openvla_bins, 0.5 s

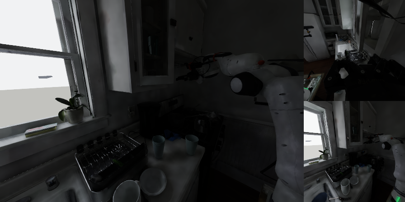R 222 -171 752, -86 31 -41, -48 -20 86, 87. Camera 551, -3 -97 -23

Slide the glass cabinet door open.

128 128 128 128 129 128 255
